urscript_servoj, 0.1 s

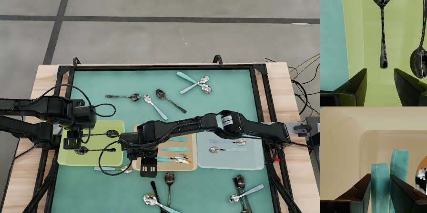R joints 4 144 128 -66 -12 8, -81 49 33, -21 10 -97, 98 -2 -22, 19. L joints 6 61 42 -70 -7 6, 36 319 101, 12 -2 -99, -99 0 -12, 30. Camera -290 -16 1016, 42 2 -91, 0 -100 -2
servoj([0.0770, 2.5170, 2.2327, -1.1536, -0.2125, 0.1313]) # right
rq_move(193) # right
servoj([0.1021, 1.0631, 0.7293, -1.2153, -0.1213, 0.1035]) # left
rq_move(160) # left

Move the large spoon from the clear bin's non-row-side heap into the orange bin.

rq_move(147) # right
rq_move(158) # left
